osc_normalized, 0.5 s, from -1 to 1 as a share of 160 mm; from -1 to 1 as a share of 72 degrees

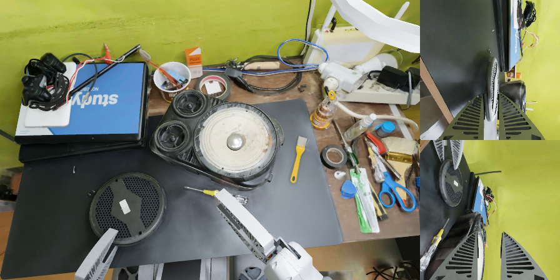R 458 -99 179, 74 67 -11, 14 2 99, 48. L 402 145 42, 90 -24 -36, 35 -9 93, 29. Camera 363 -97 652, 42 6 -91, 4 -100 -4

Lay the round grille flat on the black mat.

[0.000, 0.000, 0.000, -0.001, -0.001, -0.001, 0.17, -0.239, 0.063, -0.013, 0.000, 0.000, 0.000, 0.44]
